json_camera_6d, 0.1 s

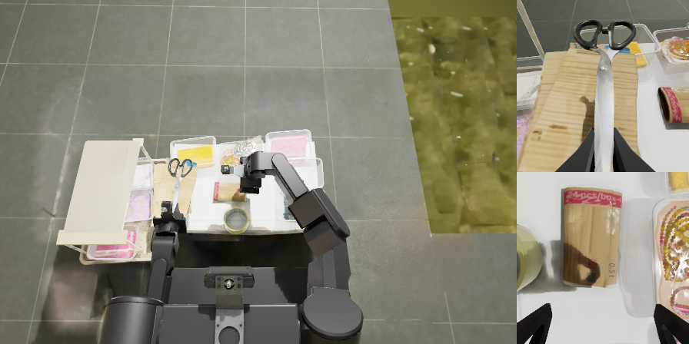R -47 29 1292, -30 31 90, -1 -94 33, 82. L -281 116 1231, 1 -63 77, 100 3 1, 13. Camera 1311, 1 -38 -92
{"right": {"position": [-0.047, 0.029, 1.292], "rotation": [-0.955, -0.093, -0.283, -0.005, -0.945, 0.328], "gripper": 0.082}, "left": {"position": [-0.281, 0.116, 1.231], "rotation": [0.036, -0.772, -0.634, 0.999, 0.035, 0.014], "gripper": 0.013}}

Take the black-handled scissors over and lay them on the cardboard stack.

{"right": {"position": [-0.072, 0.050, 1.319], "rotation": [-0.966, -0.136, -0.218, 0.043, -0.923, 0.382], "gripper": 0.083}, "left": {"position": [-0.295, 0.134, 1.247], "rotation": [0.011, -0.787, -0.617, 1.000, 0.004, 0.014], "gripper": 0.000}}
